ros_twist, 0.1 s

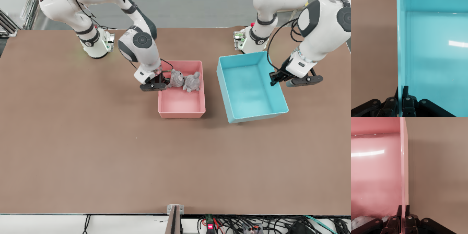R 365 -78 117, 0 8 -100, 1 -100 -8, 4. L 408 473 239, -2 -5 -100, 13 -99 5, 3. Camera 826 24 936, -34 -2 -94, 0 100 -2

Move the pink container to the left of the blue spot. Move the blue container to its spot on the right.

right_twist: {linear: {x: -0.016, y: 0.124, z: -0.042}, angular: {x: 0.00, y: 0.00, z: 0.00}}
right_gripper: {position: 0.000}
left_twist: {linear: {x: -0.071, y: -0.093, z: -0.002}, angular: {x: 0.00, y: -0.01, z: -0.18}}
left_gripper: {position: 0.000}
